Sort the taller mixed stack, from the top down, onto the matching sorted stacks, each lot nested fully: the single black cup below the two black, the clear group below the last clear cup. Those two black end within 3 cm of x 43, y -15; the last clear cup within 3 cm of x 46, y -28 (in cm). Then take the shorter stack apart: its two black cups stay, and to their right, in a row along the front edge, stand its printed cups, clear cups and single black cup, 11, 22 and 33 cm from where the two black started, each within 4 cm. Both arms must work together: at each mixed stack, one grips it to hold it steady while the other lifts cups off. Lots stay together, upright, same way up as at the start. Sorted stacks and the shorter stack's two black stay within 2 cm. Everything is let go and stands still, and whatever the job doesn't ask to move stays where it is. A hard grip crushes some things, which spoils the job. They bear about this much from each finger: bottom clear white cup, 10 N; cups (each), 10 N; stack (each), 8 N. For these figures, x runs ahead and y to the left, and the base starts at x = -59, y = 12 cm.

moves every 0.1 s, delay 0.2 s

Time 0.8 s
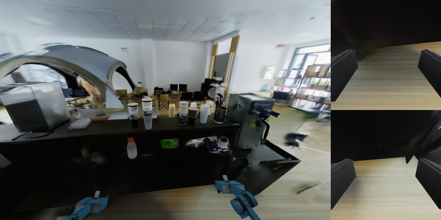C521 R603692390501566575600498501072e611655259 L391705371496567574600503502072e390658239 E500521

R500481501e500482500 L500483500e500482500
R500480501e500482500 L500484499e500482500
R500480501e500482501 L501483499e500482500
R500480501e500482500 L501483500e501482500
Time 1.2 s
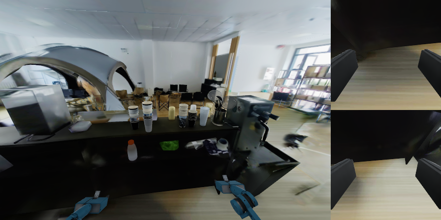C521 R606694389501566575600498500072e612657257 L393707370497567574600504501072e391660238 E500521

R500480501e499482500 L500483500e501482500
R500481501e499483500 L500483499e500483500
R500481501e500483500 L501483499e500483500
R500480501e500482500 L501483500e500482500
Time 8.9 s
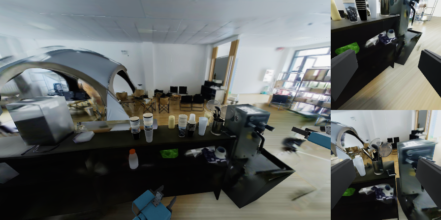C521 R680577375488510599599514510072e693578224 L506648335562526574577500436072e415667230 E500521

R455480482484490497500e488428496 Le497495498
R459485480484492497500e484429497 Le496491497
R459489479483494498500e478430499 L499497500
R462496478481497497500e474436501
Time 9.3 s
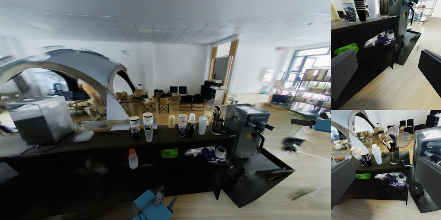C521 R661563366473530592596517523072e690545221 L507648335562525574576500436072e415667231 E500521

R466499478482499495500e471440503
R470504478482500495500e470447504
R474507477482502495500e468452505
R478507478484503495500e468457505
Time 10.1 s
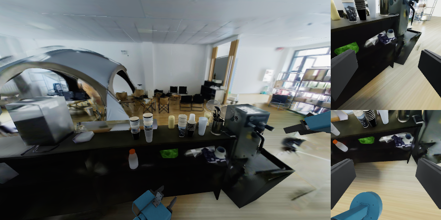C521 R636567347479574564598518512072e667502224 L506649335562526574577500436072e415667230 E500521

R494505488493504497500e482484503
R496503492495502497500e487489503
R498501495497501498500e493493502
Re497497501
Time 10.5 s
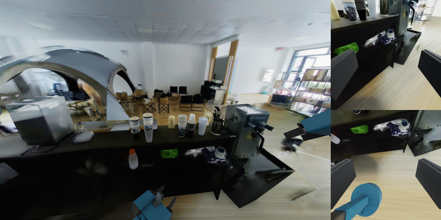C521 R633569341486582556599513505072e658494225 L506649335562526574577500436072e415667230 E500521

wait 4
B505501502
B510502503
B515504504
B518505505
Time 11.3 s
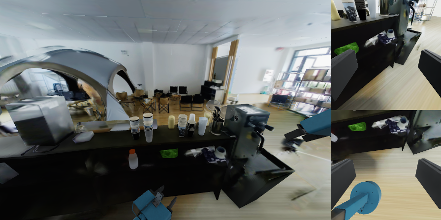C521 R632569340487583554599512504072e656493226 L506649335562526574577500436072e415667231 E500521

B518505505
B518505506
B518505506
B518505505
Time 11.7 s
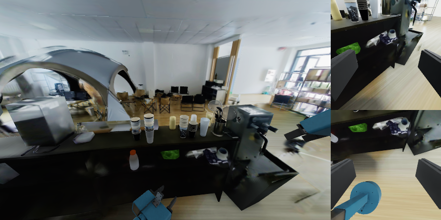C521 R631566344488583554599512503072e655489230 L505645340562526574576500435072e413664236 E500521

B519506505
B519506505
B519506506
B518506506
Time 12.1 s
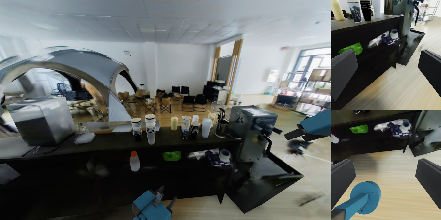C521 R633563345487583554599512505072e658487231 L507642340562526574577500436072e416661234 E500521

B518505506
B518505506
B518505505
B519505505
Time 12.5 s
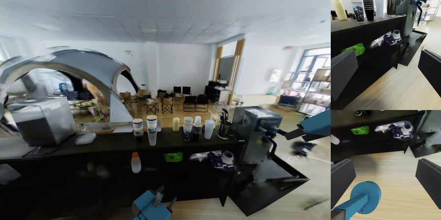C520 R632566343488583554599512503072e655490229 L506645340563526573576500435072e413664237 E500521

B518505505
B519506505
B518506506
B518506506
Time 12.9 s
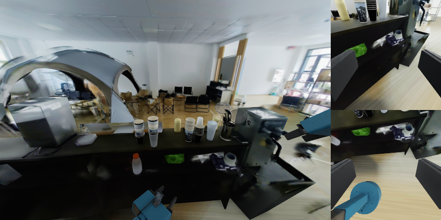C520 R631564340489583554599512502072e653488225 L505643338564526573575500434072e412662235 E500521

B518505505
B519505506
B519505506
B519505505
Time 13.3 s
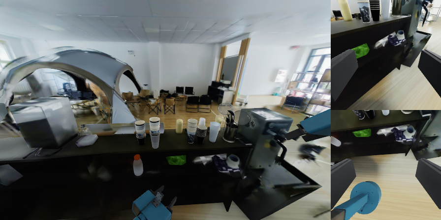C520 R633564337488583554599512502072e655488222 L507644334563526573576500435072e414662231 E500521

B519506505
B518506505
B518506506
B518505506
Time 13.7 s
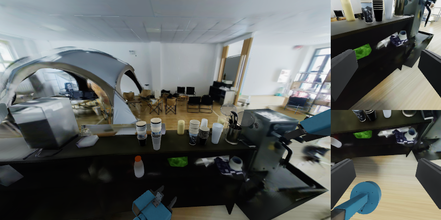C521 R633566342489583554599512502072e655490228 L507645340563526573575500434072e414664237 E500521

B518505506
B518505506
B518505505
B519505505
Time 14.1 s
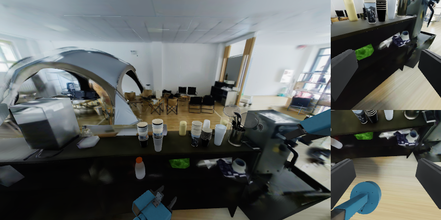C521 R629564339488583554599512502072e651488224 L503643336563526573575500434072e410662233 E500521

B519505505
B519506505
B519506506
B518506506
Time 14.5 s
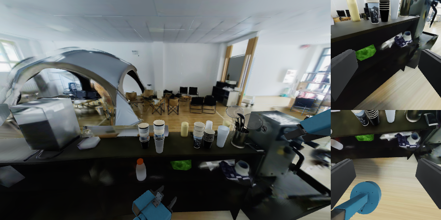C521 R631569339487583554599512504072e656492224 L505648333562526574577500436072e414667228 E500521

B518505506
B518505505
B518505505
B518505505
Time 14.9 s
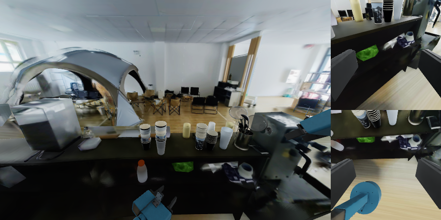C521 R630566344488583554599512503072e653490230 L504646340562526574576500435072e412664236 E500521

B519505505
B519505506
B519506506
B518506506
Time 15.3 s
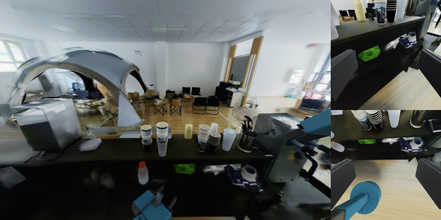C521 R631566341488583554599512503072e654490226 L505645338563526573576500435072e412664235 E500521

B518506506
B518505505
B518505505
B519505505
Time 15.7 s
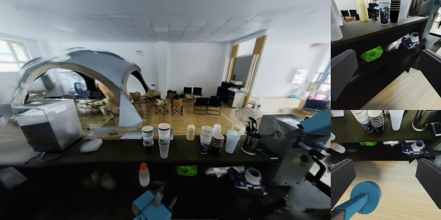C521 R631565344488583554599512503072e654488229 L505644340563526574576500435072e413663236 E500521

B519505505
B519505506
B519506506
B518506506
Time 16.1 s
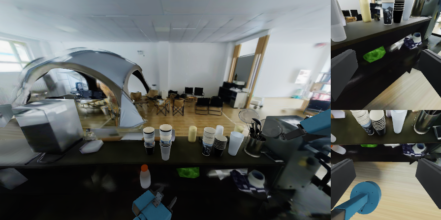C521 R633567343488583554599512503072e656490228 L507646339563526573576500435072e415665236 E500521

B518506505
B518505505
B518505505
B519505506
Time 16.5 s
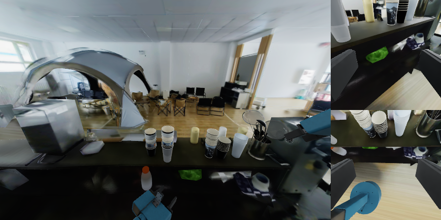C520 R632564343488583554599512503072e655487228 L505643339563526573576500435072e413662235 E500521

B519505506
B519505505
B518505505
B518505505
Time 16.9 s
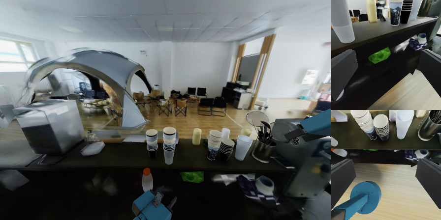C520 R632562346487583554599512504072e657485231 L506641340562526574577500436072e415660236 E500521

B518506506
B518506506
B519506506
B519505506
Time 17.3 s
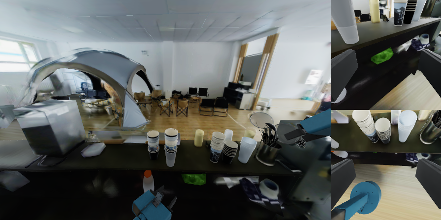C521 R633565339488583554599512503072e655488225 L506644336563526573576500435072e414663232 E500521

B519505505
B519505505
B518505505
B518505506
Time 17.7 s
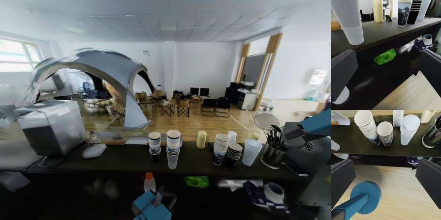C521 R632564342488583554599512503072e654488227 L505644338563526573576500435072e413662235 E500521

B518505506
B518505506
B519506505
B519506505
